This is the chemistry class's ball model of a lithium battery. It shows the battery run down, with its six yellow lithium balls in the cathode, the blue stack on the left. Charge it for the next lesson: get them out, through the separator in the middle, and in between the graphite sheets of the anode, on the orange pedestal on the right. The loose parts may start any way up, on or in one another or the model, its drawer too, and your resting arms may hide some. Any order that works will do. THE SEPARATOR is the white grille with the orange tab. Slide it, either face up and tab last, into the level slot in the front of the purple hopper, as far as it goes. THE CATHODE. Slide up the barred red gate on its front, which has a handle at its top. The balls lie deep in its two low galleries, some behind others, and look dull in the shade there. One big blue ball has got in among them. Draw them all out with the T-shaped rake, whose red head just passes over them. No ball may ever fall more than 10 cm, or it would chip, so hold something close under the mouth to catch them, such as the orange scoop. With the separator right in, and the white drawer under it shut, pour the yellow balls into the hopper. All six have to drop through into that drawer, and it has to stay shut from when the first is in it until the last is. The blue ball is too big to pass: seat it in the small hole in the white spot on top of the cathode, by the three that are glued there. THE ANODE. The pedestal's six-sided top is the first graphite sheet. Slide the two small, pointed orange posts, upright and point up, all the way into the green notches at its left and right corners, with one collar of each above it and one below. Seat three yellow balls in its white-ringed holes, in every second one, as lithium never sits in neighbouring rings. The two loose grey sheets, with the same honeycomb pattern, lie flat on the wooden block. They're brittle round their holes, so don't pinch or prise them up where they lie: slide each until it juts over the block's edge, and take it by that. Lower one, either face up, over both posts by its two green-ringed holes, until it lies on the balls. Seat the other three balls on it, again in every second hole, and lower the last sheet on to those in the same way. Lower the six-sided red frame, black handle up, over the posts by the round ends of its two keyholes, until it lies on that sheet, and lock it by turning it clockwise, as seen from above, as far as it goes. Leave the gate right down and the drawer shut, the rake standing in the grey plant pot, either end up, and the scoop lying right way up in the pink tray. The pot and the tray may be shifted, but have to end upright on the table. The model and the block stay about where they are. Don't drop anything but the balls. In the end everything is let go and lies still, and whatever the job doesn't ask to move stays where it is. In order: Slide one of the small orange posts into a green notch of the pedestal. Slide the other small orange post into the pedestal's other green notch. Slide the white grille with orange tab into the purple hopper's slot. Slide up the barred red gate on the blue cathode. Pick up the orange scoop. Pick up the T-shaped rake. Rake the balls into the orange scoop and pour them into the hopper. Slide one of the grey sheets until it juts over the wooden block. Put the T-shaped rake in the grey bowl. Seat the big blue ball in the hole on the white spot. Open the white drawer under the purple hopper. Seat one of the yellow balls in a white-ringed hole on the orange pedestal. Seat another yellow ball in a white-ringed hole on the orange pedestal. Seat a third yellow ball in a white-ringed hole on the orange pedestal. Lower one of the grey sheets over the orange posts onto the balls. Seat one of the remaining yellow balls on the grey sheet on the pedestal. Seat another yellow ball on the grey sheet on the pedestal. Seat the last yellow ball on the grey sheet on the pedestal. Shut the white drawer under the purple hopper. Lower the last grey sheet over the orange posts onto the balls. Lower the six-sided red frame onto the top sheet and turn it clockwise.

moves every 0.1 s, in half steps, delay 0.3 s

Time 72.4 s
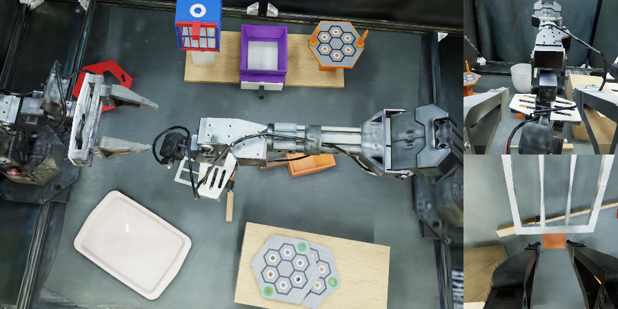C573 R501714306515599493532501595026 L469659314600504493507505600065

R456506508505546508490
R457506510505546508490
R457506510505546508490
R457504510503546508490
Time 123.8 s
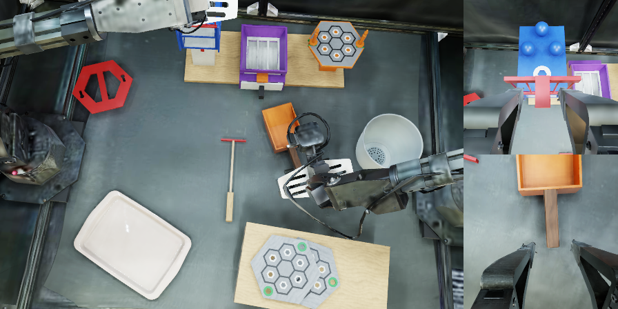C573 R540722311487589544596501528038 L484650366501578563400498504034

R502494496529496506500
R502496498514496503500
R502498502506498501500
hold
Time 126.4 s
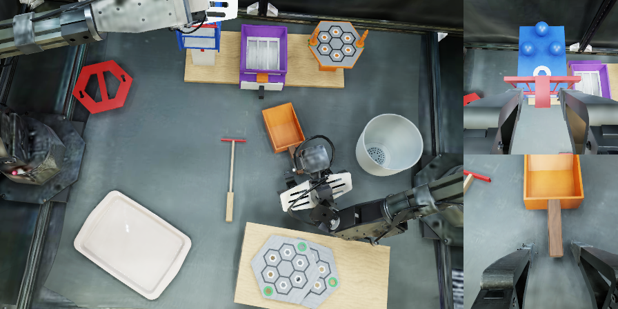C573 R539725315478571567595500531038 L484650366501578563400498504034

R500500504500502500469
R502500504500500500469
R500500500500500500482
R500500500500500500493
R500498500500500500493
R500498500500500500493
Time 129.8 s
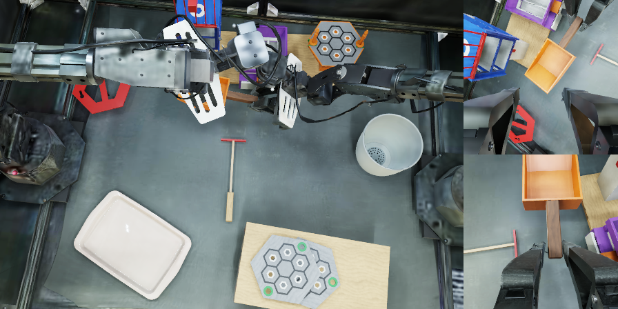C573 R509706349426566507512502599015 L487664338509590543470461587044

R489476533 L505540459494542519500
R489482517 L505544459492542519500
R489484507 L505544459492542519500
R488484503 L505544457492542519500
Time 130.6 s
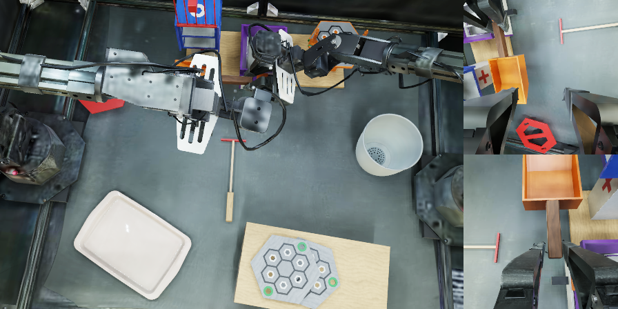C573 R507703357425566502502499600015 L489675326510595531525468591047

R496494500 L505546457491544515500
L505546457491542515500
L504546455491542515500
L502544454489542515500
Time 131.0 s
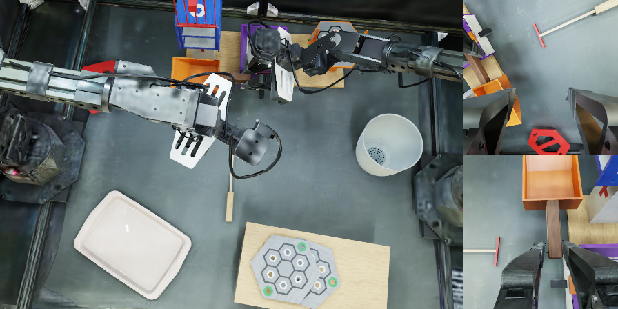C573 R506702357424565502502499600015 L490680321509596525548473583052

L502546454489544515500
L500546456489544515500
L502546454489544513500
L500546454489542513500
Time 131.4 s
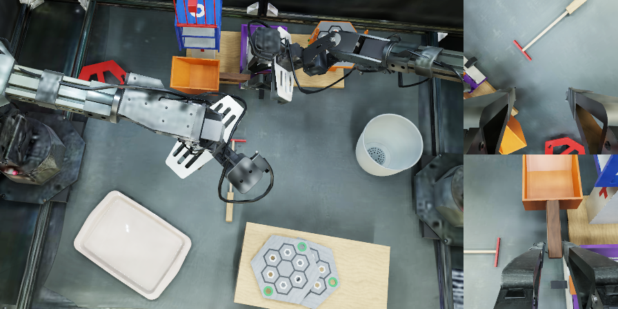C573 R506702357424565502503500600015 L492686314508598518573482565052

L500546452489542511500
L500546452489542511500
L500546454489542511500
L500548452487544511500
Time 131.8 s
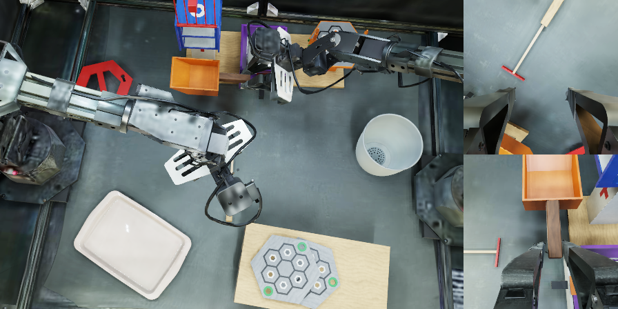C573 R506702357424565502502500600015 L493693308506599512589490543052

L500544452487544509500
L500546452487542509500
L498546456489538507500
L497544460489532507500
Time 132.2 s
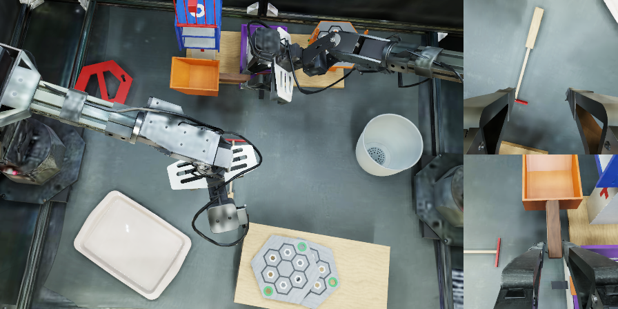C573 R506702357424565502502500600015 L494698302504600506598495521052

L495536468491524507500
L494532478492514505500
L493532485494504504500
L493526487
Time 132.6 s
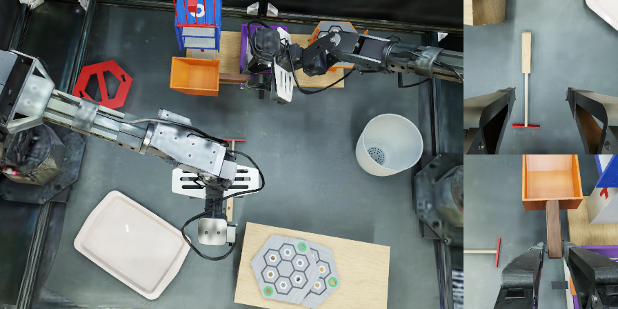C573 R506702357424565502502500600015 L495705296501600500600499498052

L491526487
L491526489
L491526489
L493524487
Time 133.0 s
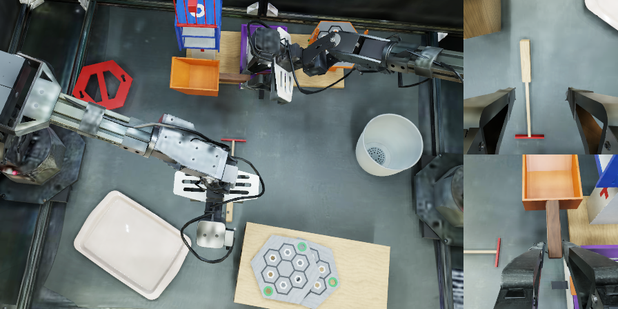C573 R506702357424565502502500600015 L495708295501600499600499494052

L491518489
L491512489
L491508491
L491510491
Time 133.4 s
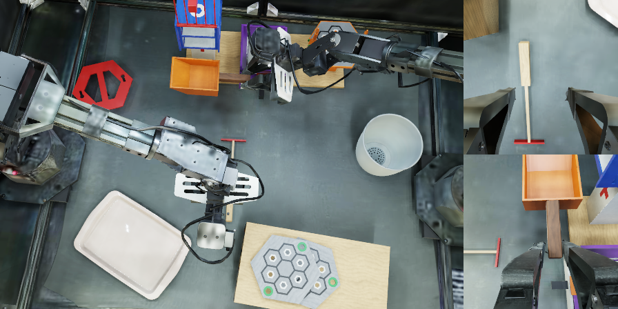C573 R506702357424565502502500600015 L495711295501600499600499494052

L491508489
L491508491
L493506493
L496504496
hold
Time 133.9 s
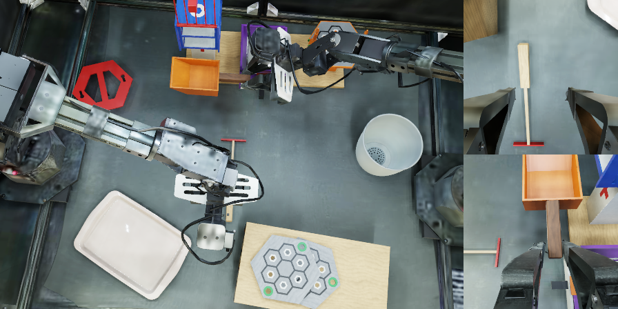C573 R506702357424565502502500600015 L495712294500600498600499494052

hold
hold
hold
hold
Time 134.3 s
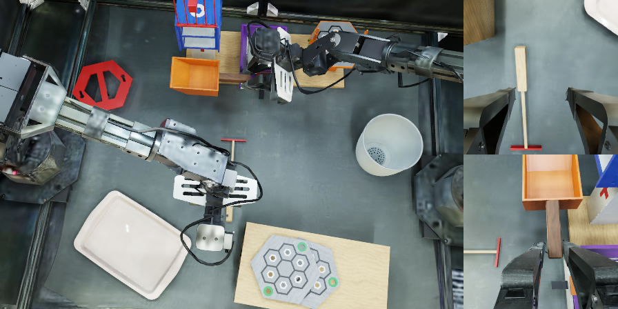C573 R506702357424565502502500600015 L494712294499600497600500494052

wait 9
L513510511492500501500
L526518524484500501500
L533534535482498501500
L537536539482494499500
L533534529484496499500
L521530514490496499500
L515526507496496498500
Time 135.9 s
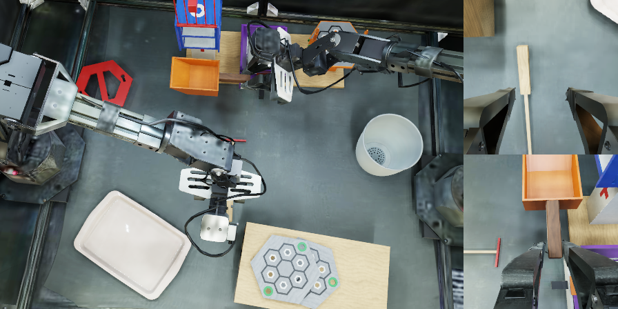C573 R506702357424565502502500600015 L497717296498599489600502492052

L510520501
L506518500
L502514502
L500514502
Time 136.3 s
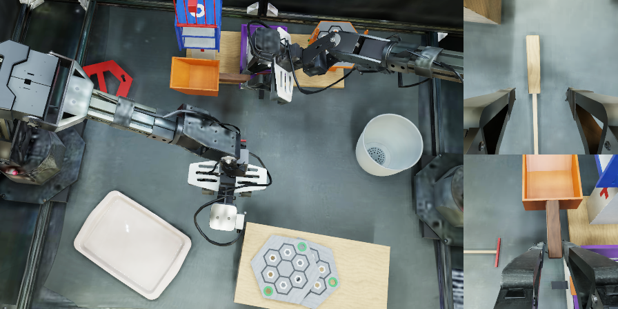C573 R506702357424565502502500600015 L500722298498599484600501493052

L498518500
L498518498
L498516498
L498512500
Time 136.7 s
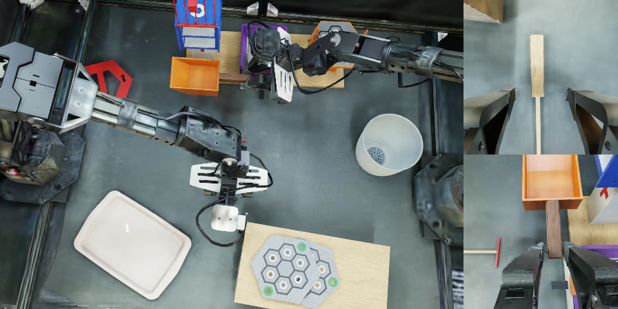C573 R506702357424565502502500600015 L500725298499599484600500493052

L496508500
L496504500500500500460
L498502500500500500460
L496502500500500500468
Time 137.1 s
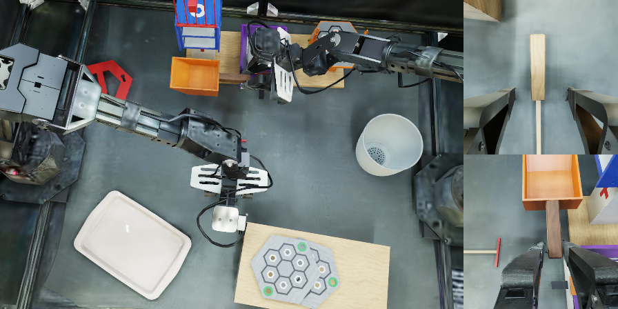C573 R506702357424565502502500600015 L501727298499599484600500494052

L498502500500500500487
L496502500500500502494
L498502500500500500494
L498502502500500500494
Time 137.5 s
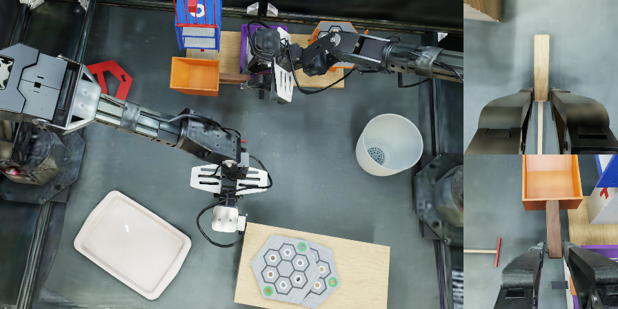C573 R506702357424565502502500600015 L501727298499599484600500494013

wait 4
L492488505
L485474507
L461476519
L446478531
L441480539
L442484545
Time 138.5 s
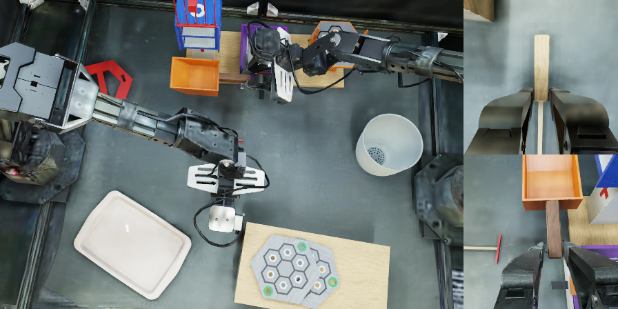C573 R506702357424565502502500600015 L498727298498599484600501493013

L453492538
L464496529
L481504518
L495510510
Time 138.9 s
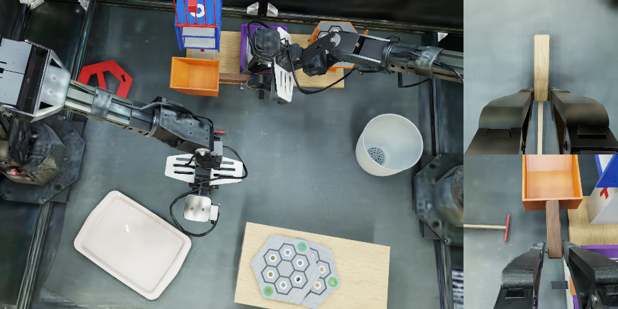C573 R506702357424565502502500600015 L486725304498599484600501492013

L503506508
L503502508
L503500508
L505500508
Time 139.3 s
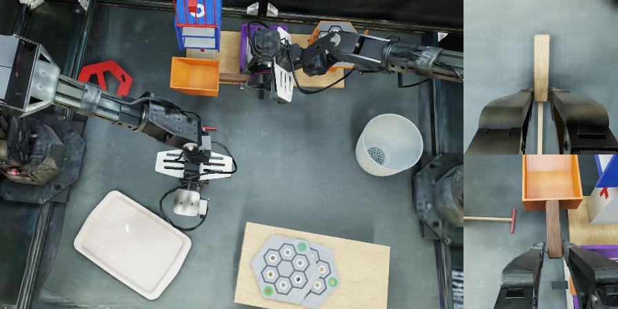C573 R506702357424565502502500600015 L483727305498599484600500492013

L503502508
L502500506
L503500508500498500527
L502500506500498500527
L500500504500500500519
hold
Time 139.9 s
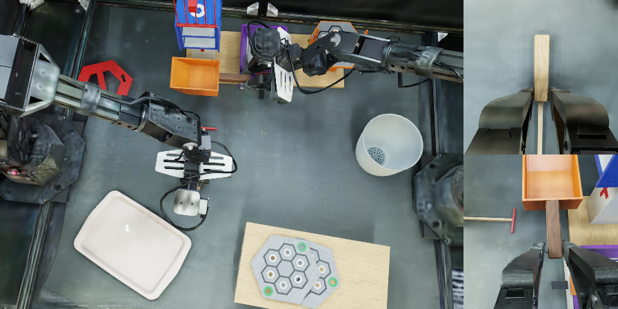C573 R506702357424565502502500600015 L483727306499599484600499493020

hold
hold
hold
L498490494504500502500
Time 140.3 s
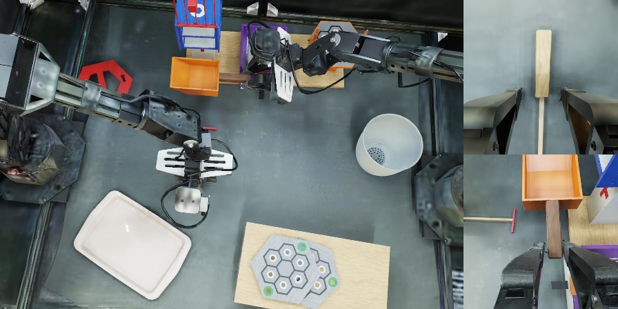C573 R506702357424565502502500600015 L484727307500599484600499494039

L497480490508500501500
L500476480522500498500
L507474467532502493500
L513476469523504492500
L514478473521504492500
L514478481521500492500
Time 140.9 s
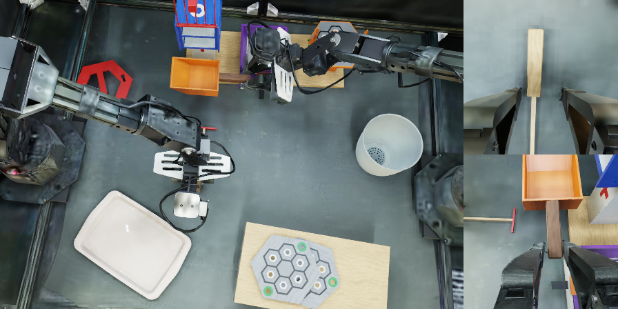C573 R506702357424565502502500600015 L481726306497600495600503495039

L512482477522502494500
L512486475516504495500
L512488477516502495500
L510490481518500495500
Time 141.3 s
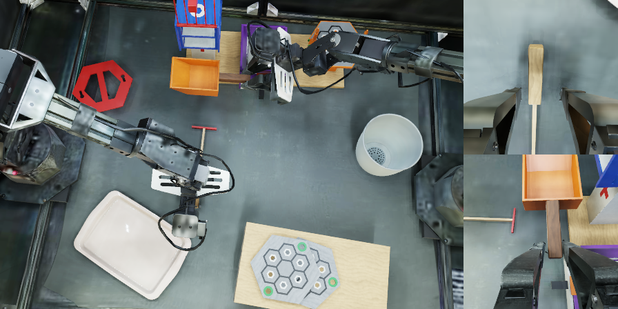C573 R506702357424565502502500600015 L482724302498600509600502494039

L510490479518502495500
L510490475516502495500
L511492483510502495500
L509492489
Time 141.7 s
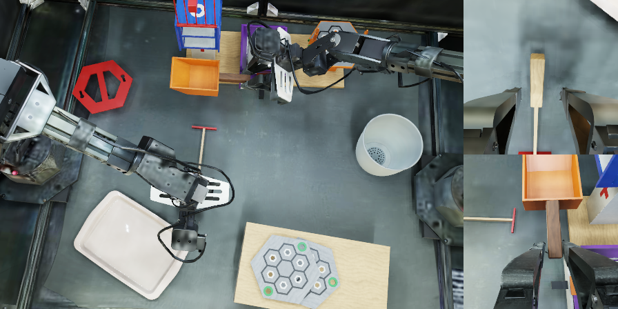C573 R506702357424565502502500600015 L482724300499598519600502494039

L511494493
L511492493
L509492491
L509494491
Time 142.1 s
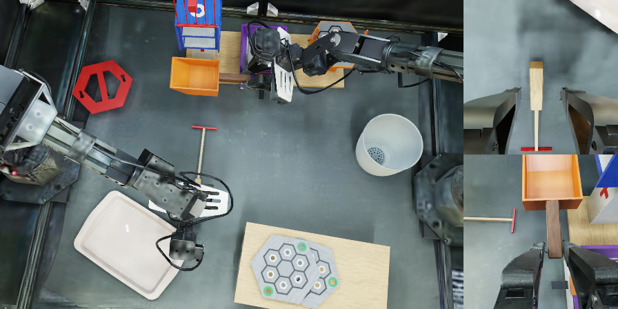C573 R506702357424565502502500600015 L481723299500597524600502493039

L507496493
L504498496
hold
hold
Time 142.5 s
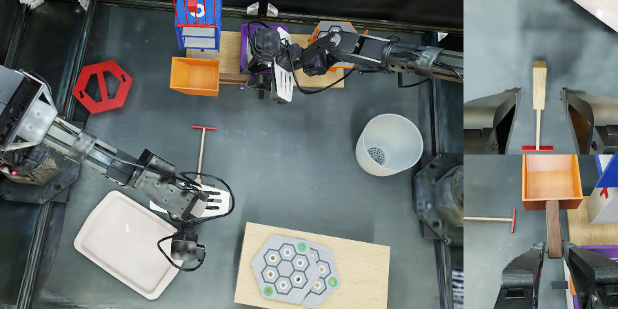C573 R506702357424565502502500600015 L482723299501597524600501494039

hold
hold
hold
hold
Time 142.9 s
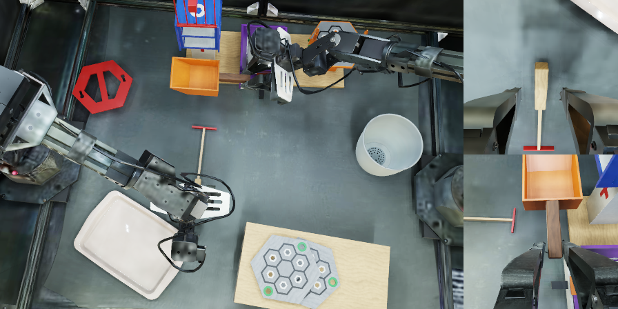C573 R506702357424565502502500600015 L483723298501597524600500493039

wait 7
L500506500
L500512500500502500500
L498514500
L496518500
L492522503500504502500
L490524503
L486520503502504504500
L488514503
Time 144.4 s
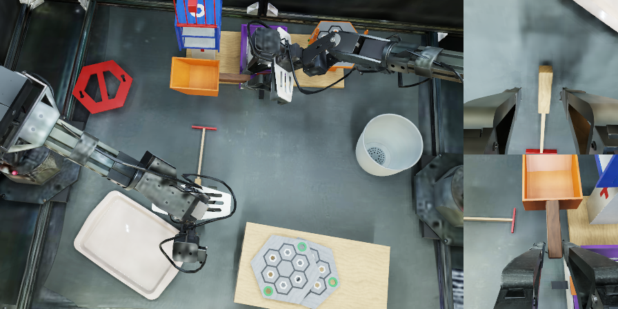C573 R506702357424565502502500600015 L484724298503597523600499493039

L488510503
L488508503
L490508503
L488510505
